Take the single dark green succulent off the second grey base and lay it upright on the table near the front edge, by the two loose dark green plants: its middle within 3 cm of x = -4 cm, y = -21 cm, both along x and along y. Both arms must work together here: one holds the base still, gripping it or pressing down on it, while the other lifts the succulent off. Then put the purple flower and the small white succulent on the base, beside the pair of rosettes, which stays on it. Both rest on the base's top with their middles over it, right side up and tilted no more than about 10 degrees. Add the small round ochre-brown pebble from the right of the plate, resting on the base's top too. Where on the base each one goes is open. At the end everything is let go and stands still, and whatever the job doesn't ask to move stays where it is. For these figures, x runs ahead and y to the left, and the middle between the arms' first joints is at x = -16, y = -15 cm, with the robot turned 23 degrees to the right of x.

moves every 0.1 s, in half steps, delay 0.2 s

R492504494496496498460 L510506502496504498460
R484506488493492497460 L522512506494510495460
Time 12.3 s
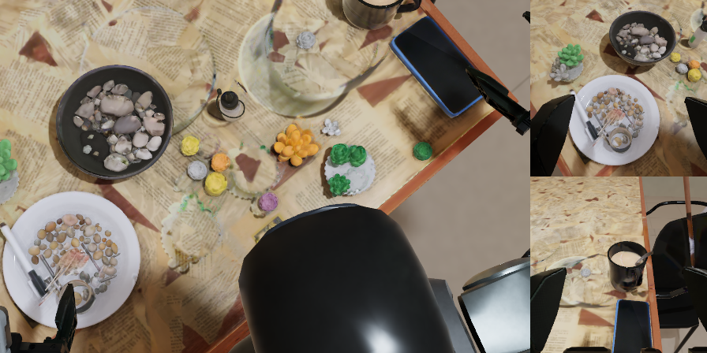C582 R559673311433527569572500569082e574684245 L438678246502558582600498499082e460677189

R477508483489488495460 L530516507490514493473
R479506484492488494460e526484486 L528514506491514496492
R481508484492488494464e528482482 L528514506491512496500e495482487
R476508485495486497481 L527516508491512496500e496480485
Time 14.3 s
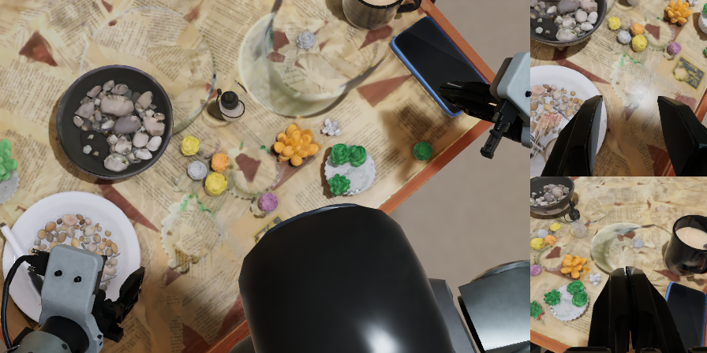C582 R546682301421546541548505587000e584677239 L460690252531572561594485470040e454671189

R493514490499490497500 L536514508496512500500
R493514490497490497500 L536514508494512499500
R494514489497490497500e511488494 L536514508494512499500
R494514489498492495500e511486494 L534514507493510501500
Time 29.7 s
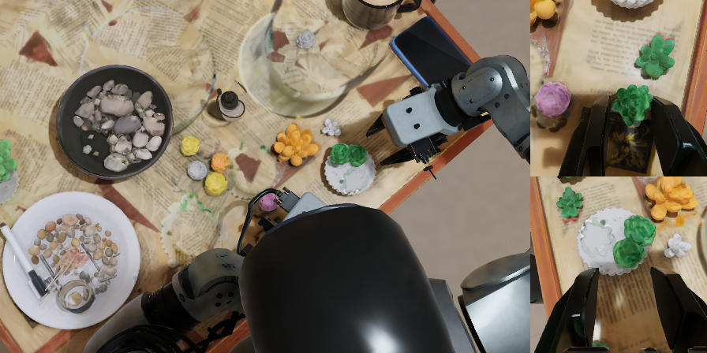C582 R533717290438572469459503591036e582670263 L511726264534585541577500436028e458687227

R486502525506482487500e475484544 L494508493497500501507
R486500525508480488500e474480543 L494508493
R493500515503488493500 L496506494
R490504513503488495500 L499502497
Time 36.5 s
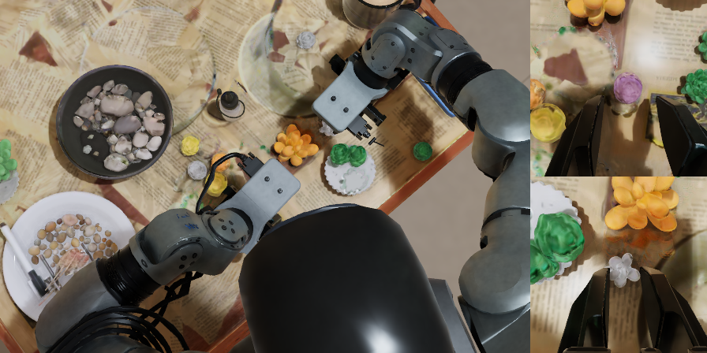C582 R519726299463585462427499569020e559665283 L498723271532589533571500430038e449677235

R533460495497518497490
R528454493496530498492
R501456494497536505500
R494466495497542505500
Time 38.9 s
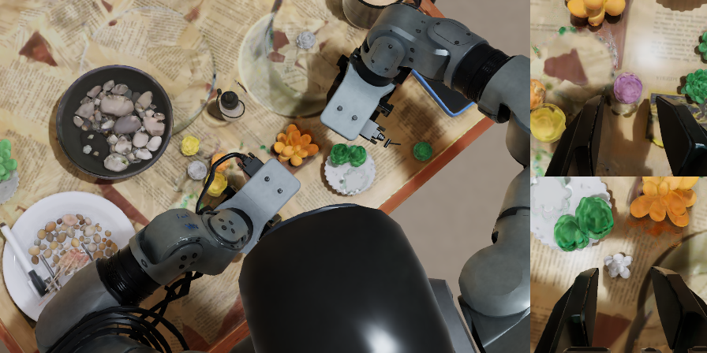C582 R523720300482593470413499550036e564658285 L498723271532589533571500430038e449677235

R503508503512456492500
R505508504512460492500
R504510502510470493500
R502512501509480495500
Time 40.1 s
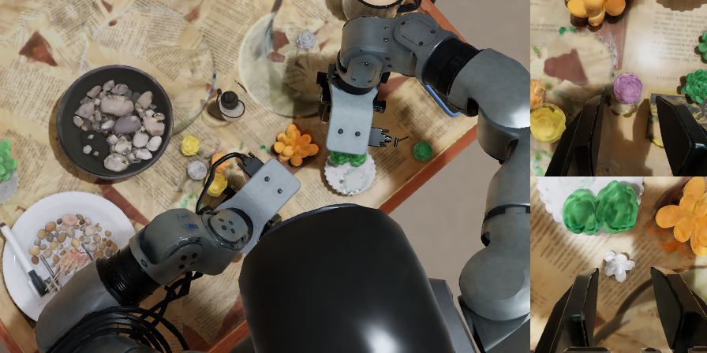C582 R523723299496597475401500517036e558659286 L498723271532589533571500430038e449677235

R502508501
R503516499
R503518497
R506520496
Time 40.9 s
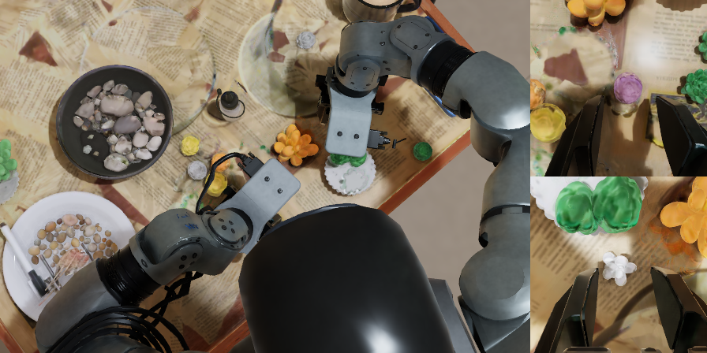C582 R523726300496597476401500516036e556660286 L498723271532589533571500430038e449677235

R506510496499500497474
R505506498499500497474
R504504495498500499485
R503504497498500499487
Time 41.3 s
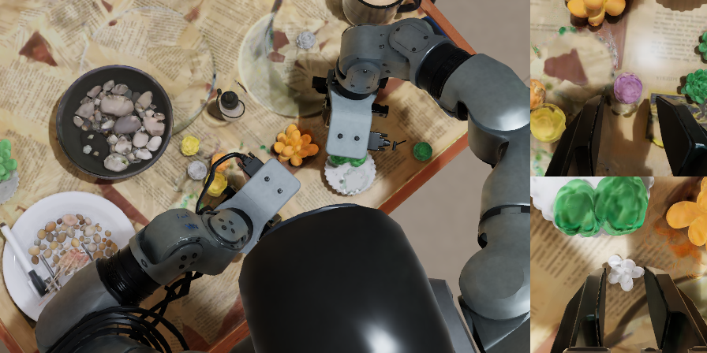C582 R524728299496597476401500516024e556661286 L498723271532589533571500430038e449677235

R503504497498500499487
R503504497499500497487
R510470492
R517438488
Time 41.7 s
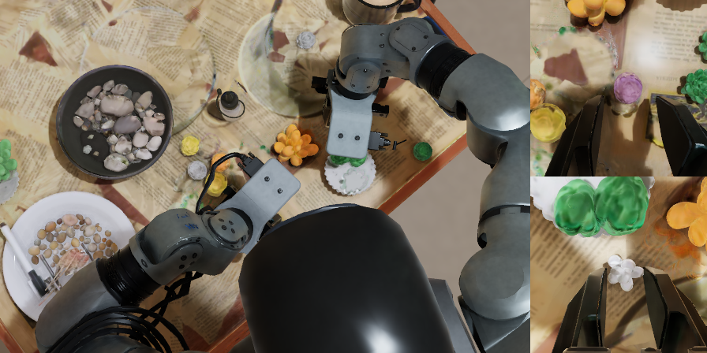C582 R524728299496597475401500515024e557660286 L498723271532589533571500430038e449677235

R513424473497500505490
R504432462497500507490
R501452450499498506490
R499474440
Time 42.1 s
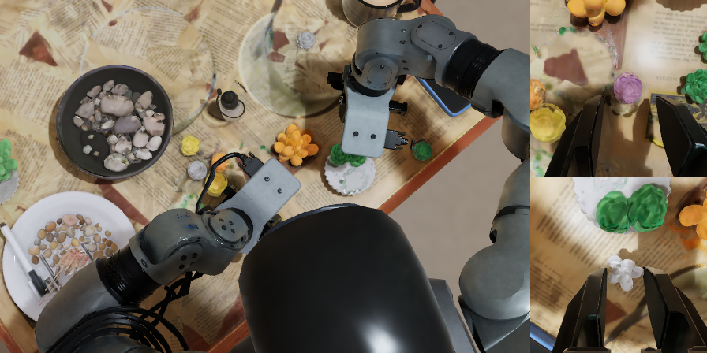C582 R529717297498597477402502518024e565655285 L498723271532589533571500430038e449677235

R499484445
R499488455
R496490470
R498500477
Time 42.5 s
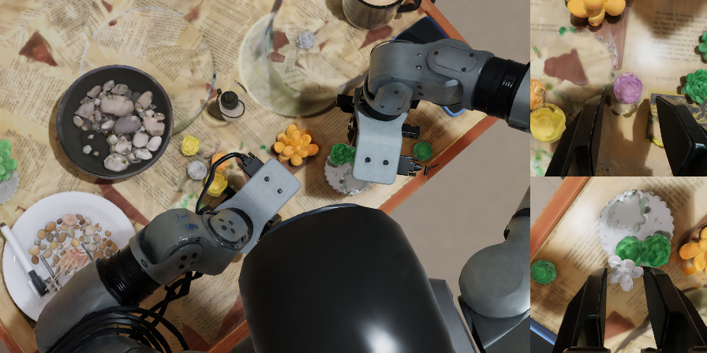C582 R530714289498597476401502517024e571652283 L498723271532589533571500430038e449677235

R499506484
R501508487
R501508489
R503510488
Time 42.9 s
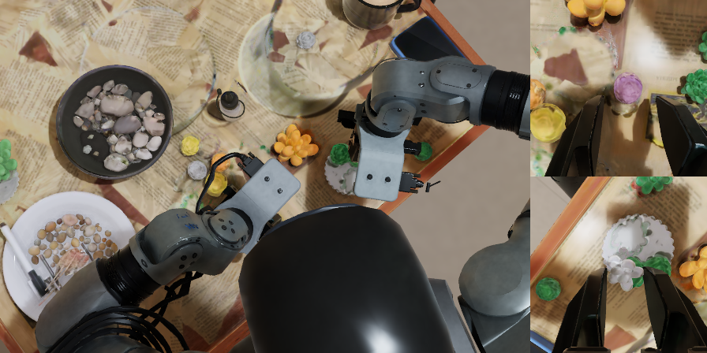C582 R530715285497597476401501517024e573652282 L498723271532589533571500430038e449677235

R503510488
R501508487
R502504492
R500502496
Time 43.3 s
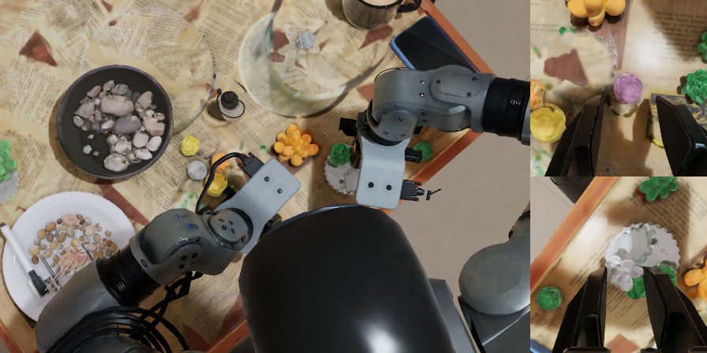C582 R531716283497597476401501517024e574652281 L498723271532589533571500430038e449677235

hold
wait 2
R500510496
R500520496
R500522496
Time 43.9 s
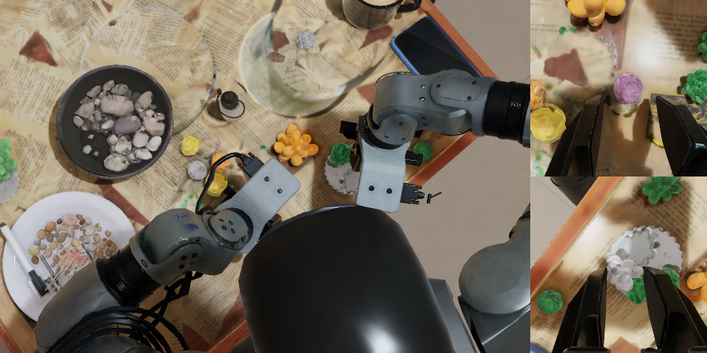C582 R531717282497597476401501517024e574653281 L498723271532589533571500430038e449677235

R501520498
R503516499
R503516499
R503514499
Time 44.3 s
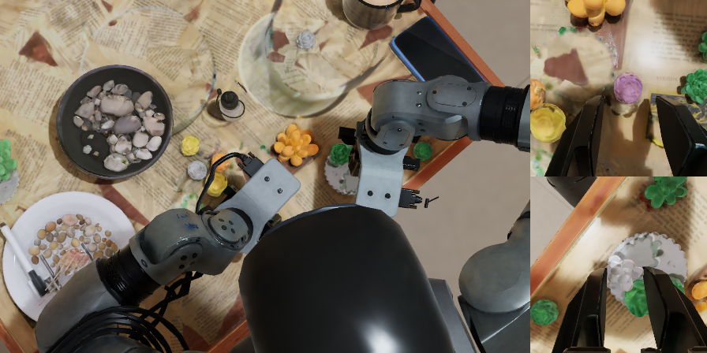C582 R531720281496597476401500516024e574655281 L498723271532589533571500430038e449677235

R501512498
R501508498498500499514
R500504500498500499512
R501502498498500499508
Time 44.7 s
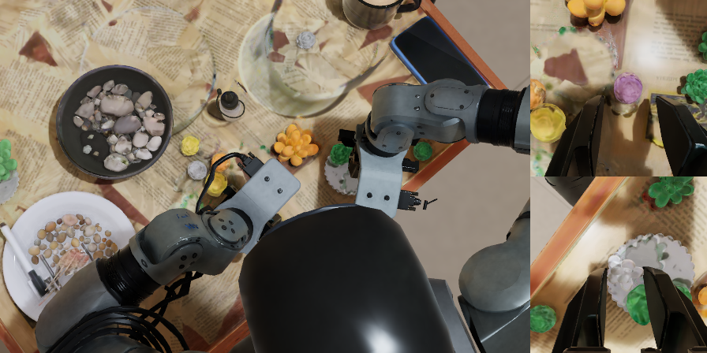C582 R531723281496597476401500517027e574656281 L498723271532589533571500430038e449677235

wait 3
R500494500
R500490500
R500480500
R497472501
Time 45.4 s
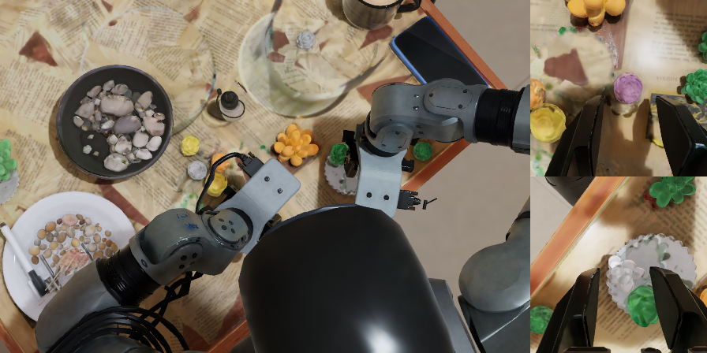C582 R531723281497597476401501516034e573656281 L498723271532589533571500430038e449677235

R516462512
R537454519
R555458528
R560470528
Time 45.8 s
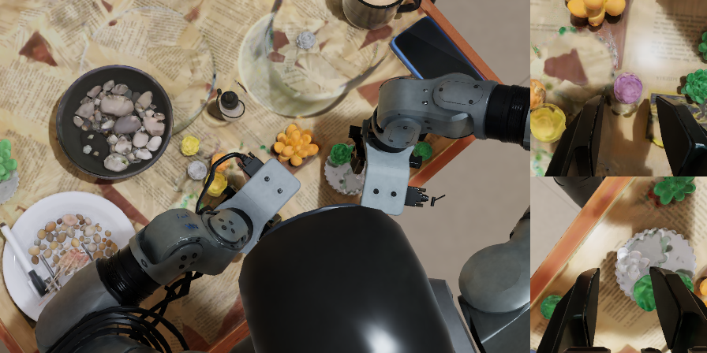C582 R534718282498597476401502517034e576653280 L498723271532589533571500430038e449677235

R560478532497500503500
R545484525
R541486521
R536488521
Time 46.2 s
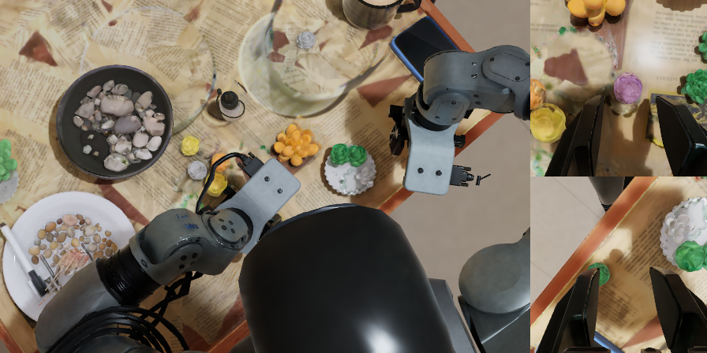C582 R546713287498597475401502516034e580646277 L498723271532589533571500430038e449677235

R534488522
R528490520
R526492516504502502500
R521492516
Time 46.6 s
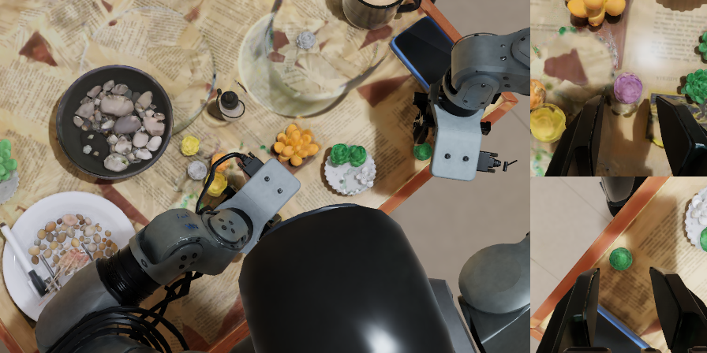C582 R552712290498596474401502515034e581645276 L498723271532589533571500430038e449677235

R520494514
R516494512
R516494512
R516494512
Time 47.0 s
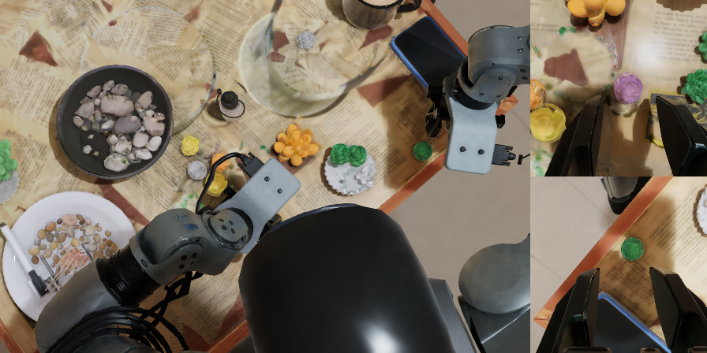C582 R555711292497597474401501515034e582644276 L498723271532589533571500430038e449677235

R514494513
R509496509
R505496509
R501496507
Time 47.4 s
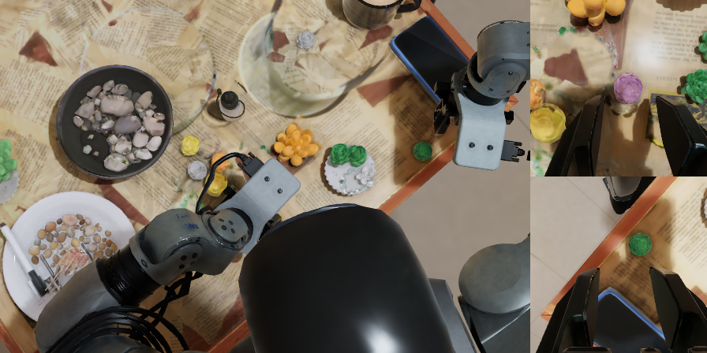C582 R558711293497597474401501515034e582644276 L498723271532589533571500430038e449677235

R501496507
R502496505
R501496507
R500498504
hold
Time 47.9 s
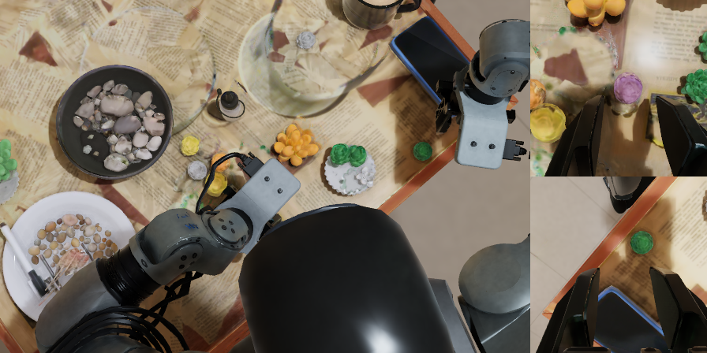C582 R558710293497597474401501516034e582644276 L498723271532589533571500430038e449677235

hold
hold
L501508503
L504514506
L506518507
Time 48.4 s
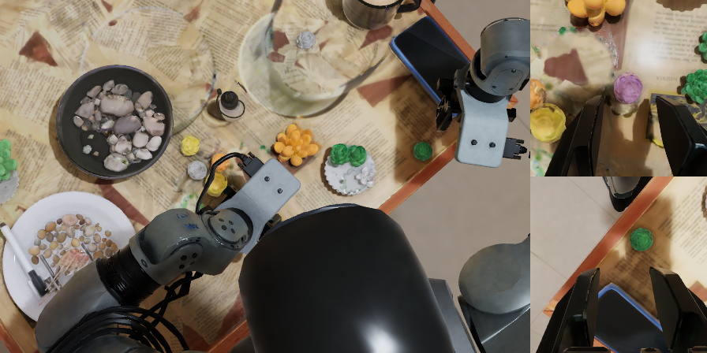C582 R558710294497597475401501516034e582644276 L498723271532589533571500430038e449677235

L505518504
L503516503
L505514503
L505512503
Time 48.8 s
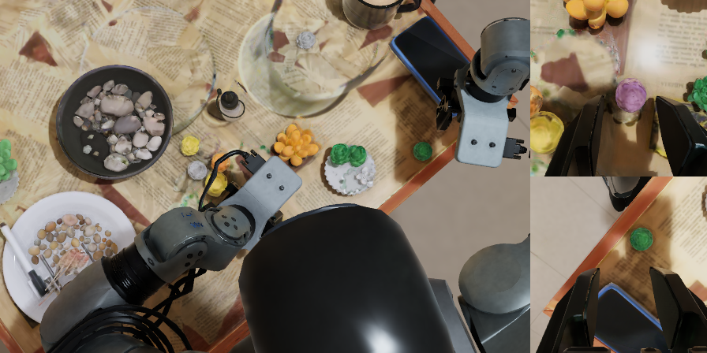C582 R558710294497597475401501516034e582644276 L499725272532589534571501430038e450678236

L504512502
L502508501498500499476
L503504499498502499476
L503502499500502500488
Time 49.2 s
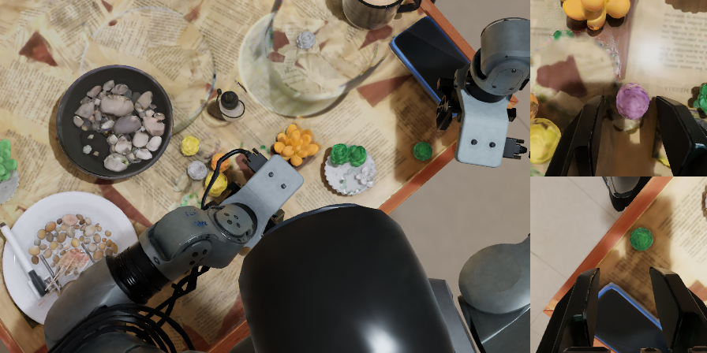C582 R558710294497597475401501516034e582644276 L500727273532589533571501430032e451678236

L501502498500500500492
L501502498500500500492
L501502498500500500492
L508494502
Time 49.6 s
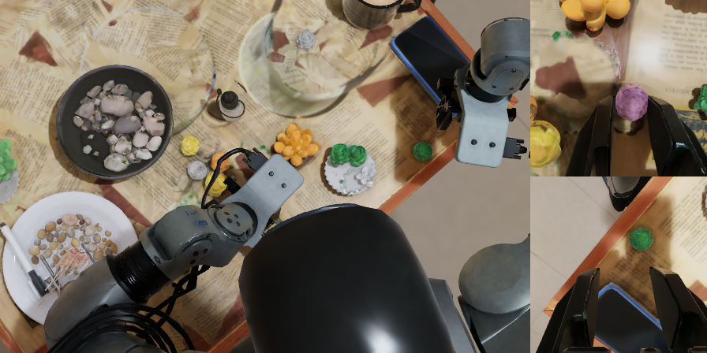C582 R558710294497597475401501516034e582644276 L500727273532589533571500430022e451678236

L515484507
L517476510497502501490
L516474514
L516476512
L511484510
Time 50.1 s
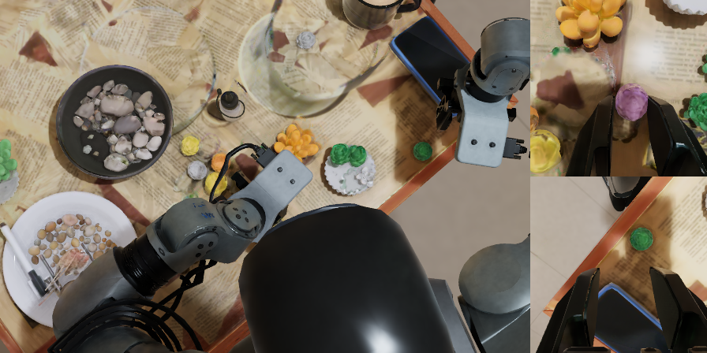C582 R558710294497597475401501516034e582644276 L502725275532589533570501429022e453679239

L514484509501502498490
L519484511
L525480512501504498490
L527482513499504497490
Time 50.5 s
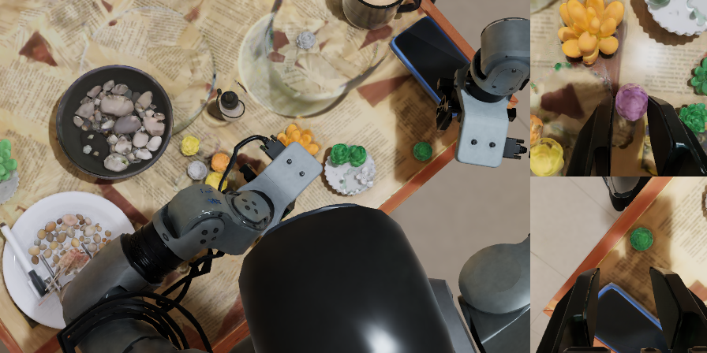C582 R558710294497597475401501516034e582644276 L505722276532589532570501428022e455679242

L524482511499504497490
L524484511501504498490e509484528
L522484510e507482528
L518490504
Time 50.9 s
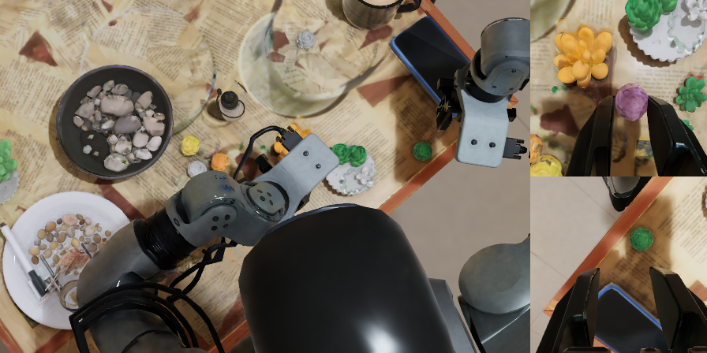C582 R558710294497597475401501516034e582644276 L510719278534588532567500426022e459678246

L514494502496502498490
L518490504
L517488506
L516490503
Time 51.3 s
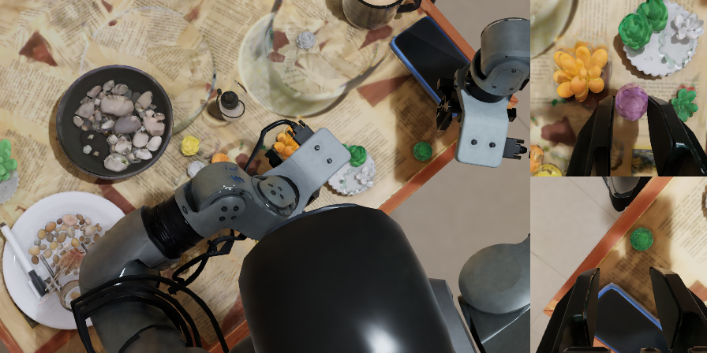C582 R558710294497597475401501516034e582644276 L513717280535588532566500425022e460676250

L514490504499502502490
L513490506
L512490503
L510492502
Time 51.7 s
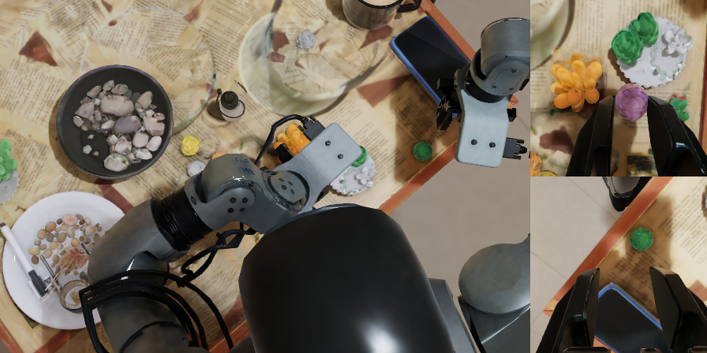C582 R558710294497597475401501516034e582644276 L516715280535588531566500425019e462676252

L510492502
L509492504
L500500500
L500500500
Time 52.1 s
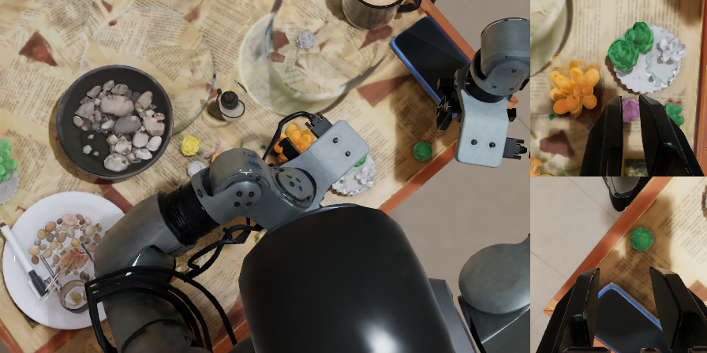C582 R558710294497597475401501516034e582644276 L517714281535588531565500424012e464675253

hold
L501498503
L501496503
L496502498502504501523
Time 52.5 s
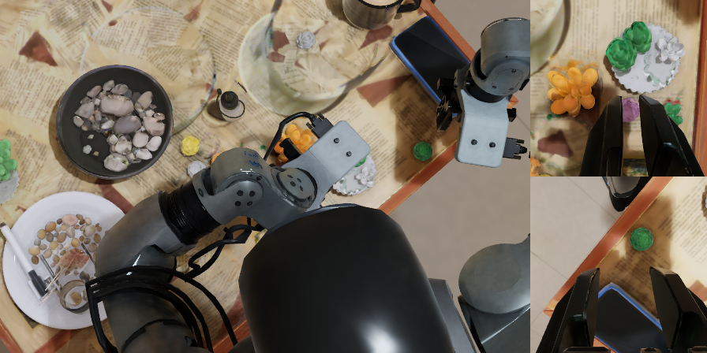C582 R558710294497597475401501516034e582644276 L517715280535589530565500424012e464675253

L492508494502508501523
L489512490502510501512
L488512492502508501500
L490510493502508501500
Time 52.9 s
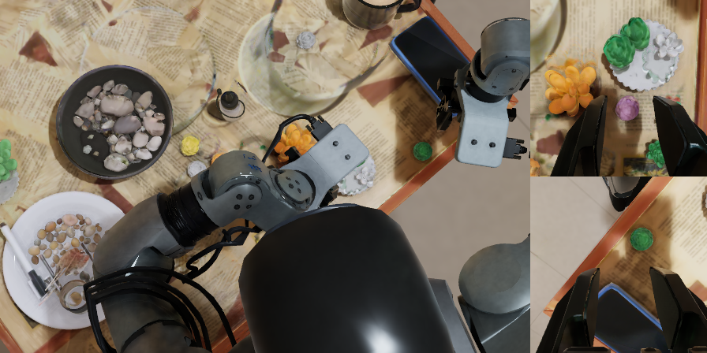C582 R558710294497597475401501517034e582644276 L516716279536589529563500422034e463676252

L492508494502508501500
L494508495502508501500
L495506496501508498500e485488500
L495506496501508498500e485488500
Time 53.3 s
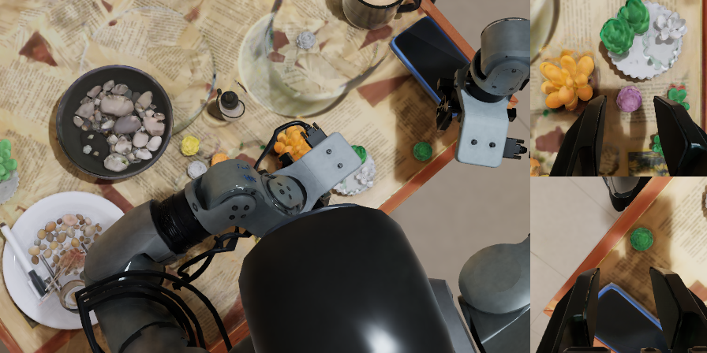C582 R558710294497597475401501517034e582644276 L515718278537589528559501419034e461676251

L495504497501506498500
L499504497501506498500
L496502500
L496502500503504499500
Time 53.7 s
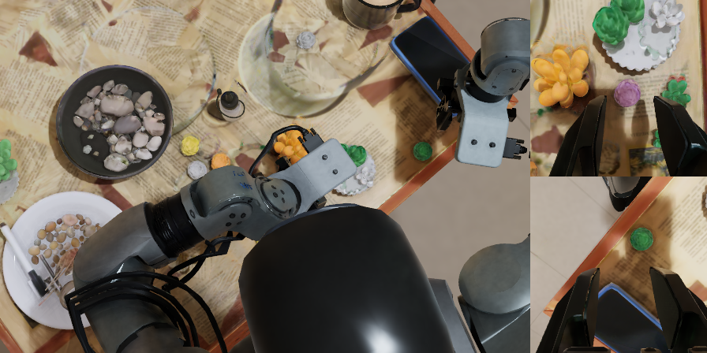C582 R558710294497597475401501517034e582644276 L514719276538589525556500417034e459674251

L496502500503506499500
L496502498502506501500
L498502499
L499502502
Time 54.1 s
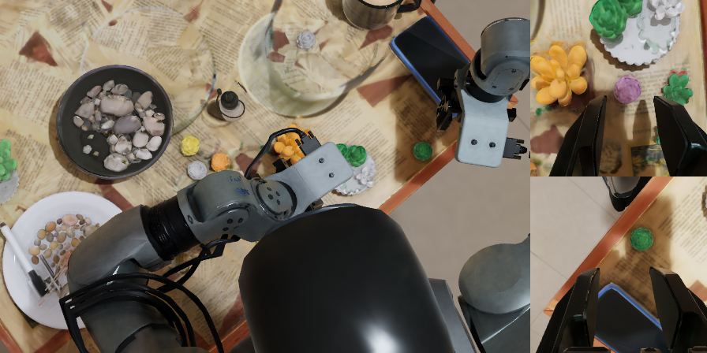C582 R558710294497597475401501517034e582644276 L513720276539589524553500415034e458674250

L498502504
L500504504503502499500
L500506504
L498506504
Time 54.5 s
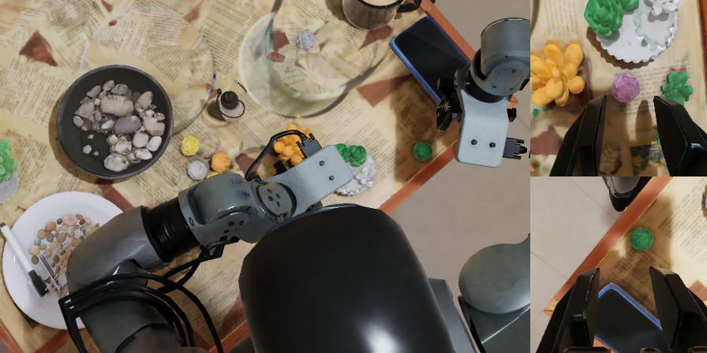C582 R558710294497597475401501517034e582644276 L513721275540589524552500414034e457674250

L498506504
L498504504
L498502504
L498500504
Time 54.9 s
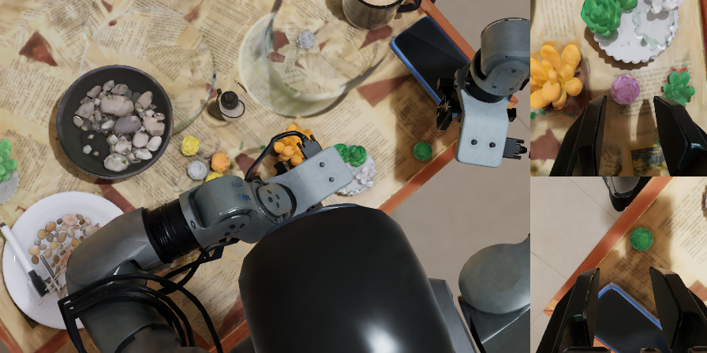C582 R558710294497597475401501517034e582644276 L513722275540588524551500414034e457674250

hold
L498498504
L498498504
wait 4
L501502503
L502508505
L505510504
L505510503
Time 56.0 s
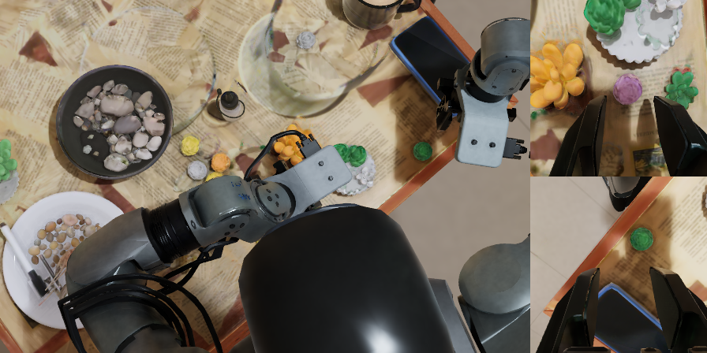C582 R558710294497597475401501517034e582644276 L513723276540588525552501414034e457674250

L507508499
L505510498
L505510498
L505510498
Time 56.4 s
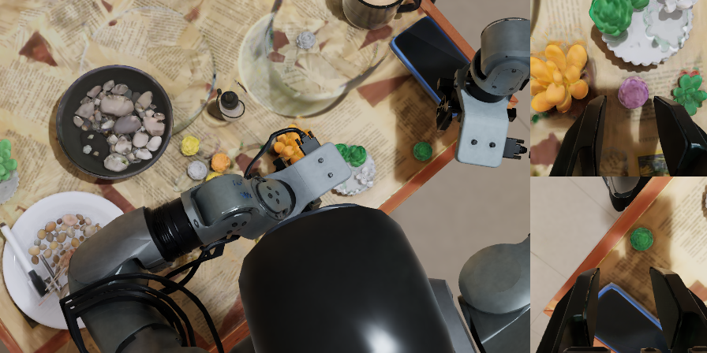C582 R558710294497597475401501517034e582644276 L513724277539588525552501415034e458674250

L505508498
L507508499
L508510497
L508510497
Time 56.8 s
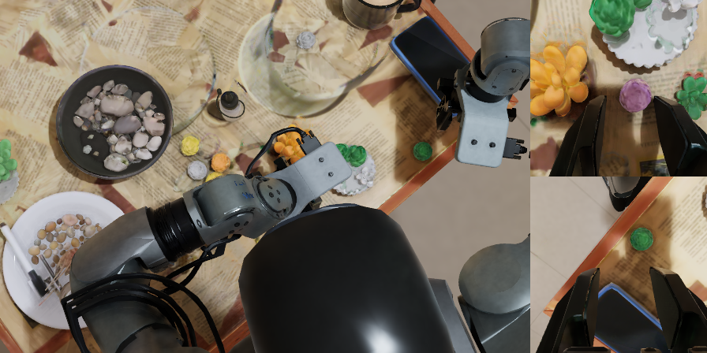C582 R558710294497597475401501517034e582644276 L513725278539588525552501415034e458675250

L506508496
L505508498
L506508496
L506508496
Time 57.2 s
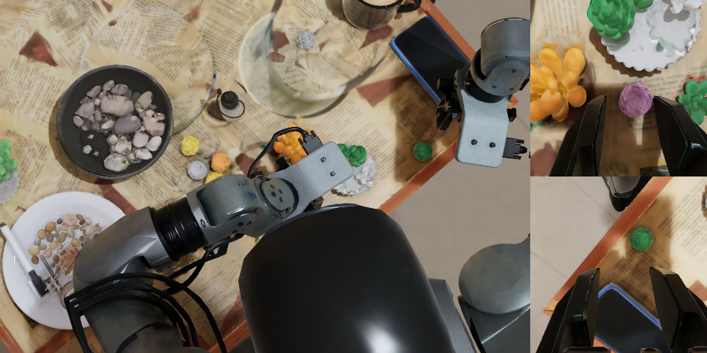C582 R558710294497597475401501517034e582644276 L514726278539588525552501415034e459675250

L506506496498504499479
L504504495498504499479
L503502497500502500489
L503502497500502500490
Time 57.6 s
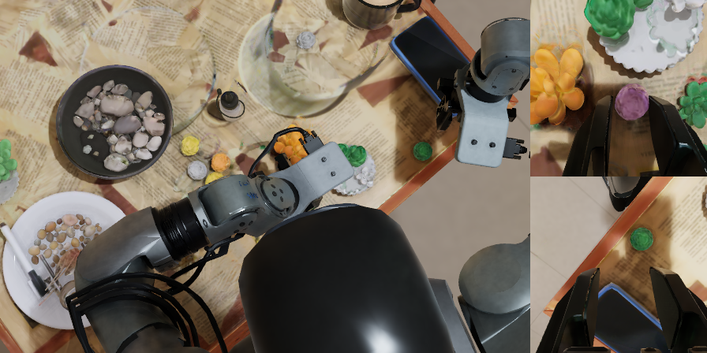C582 R558710294497597475401501517034e582644276 L514727278540588525552501414024e459675250

L503502497500502500490
L502502496500502500490
hold
hold
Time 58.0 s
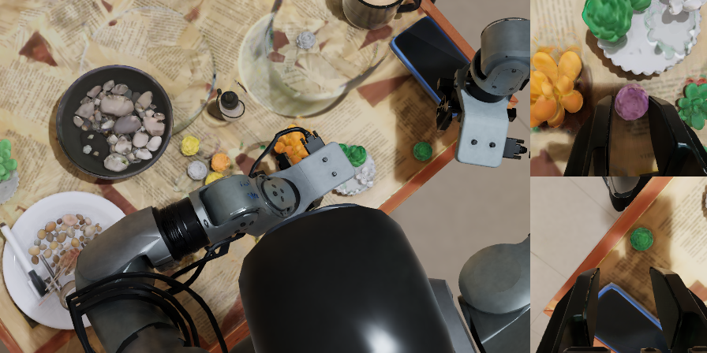C582 R558710294497597475401501517034e582644276 L514727278540588525551501414024e459675250

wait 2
L499494497
L499488497
L500476500
L502466505
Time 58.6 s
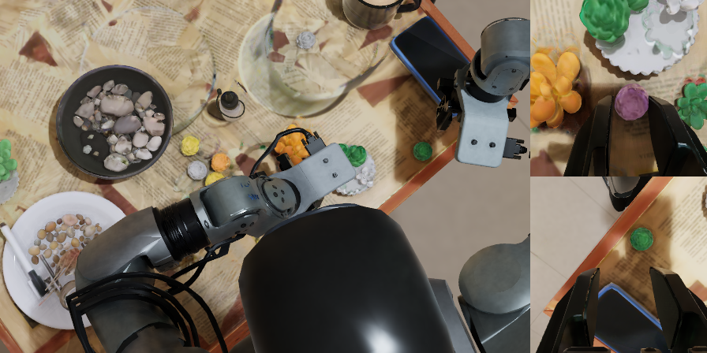C582 R558710294497597475401501517034e582644276 L515727277540588524550501414024e459675250

L503460508
L502466505501496498490
L508468510501490498490
L516468514501486498490
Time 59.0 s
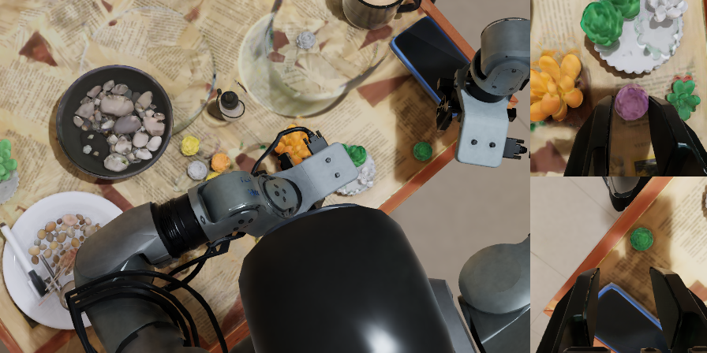C582 R558710294497597475401501517035e582644276 L515723277540589524550501413024e460674251

L520468518501484498490
L516472518501482498490
L513480515499486497490
L508488512499490497490
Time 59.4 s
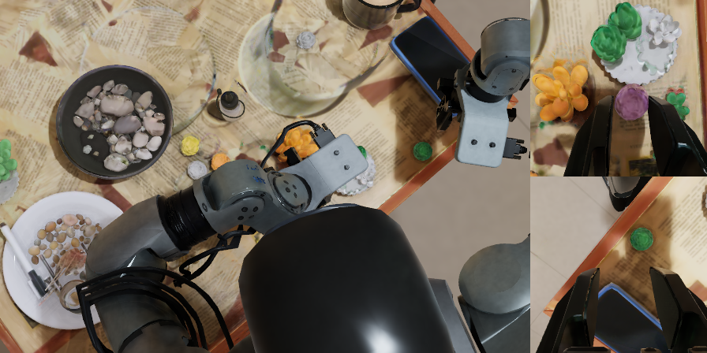C582 R558710294497597475401501517035e582644276 L517718279537589527556501417024e462675253

L504496511501492498490
L506496511501494498490
L508496510501494498490
L509496509501492498490
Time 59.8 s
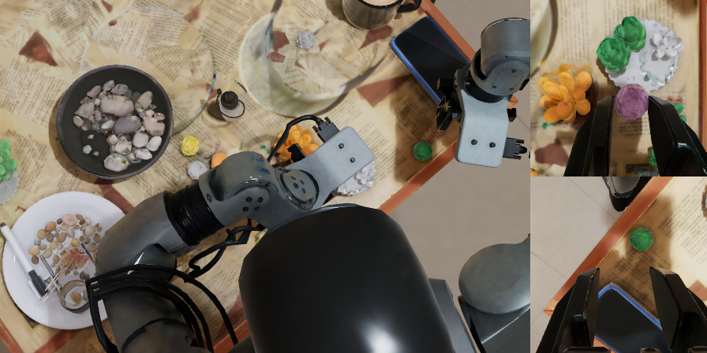C582 R558710294497597475401501517035e582644276 L518717280536589528560501420024e464675254

L508496510501492498490
L509496509500492496490e504496506
L509498509500492496490
L510498507501494498490
